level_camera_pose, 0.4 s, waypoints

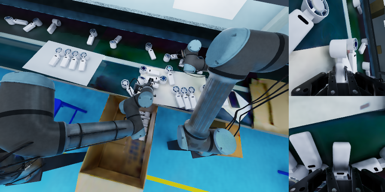R 392 737 716, 16 87 47, -94 0 33, 42. L 78 720 439, 13 68 73, 30 -73 62, 25. Camera 769, 6 90 42, 100 -6 0
R598684429516587547406500533042 L519680360513568573530427562025

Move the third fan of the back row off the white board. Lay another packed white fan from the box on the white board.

R598684428516587547406500533057 L519681359513568573530427562040
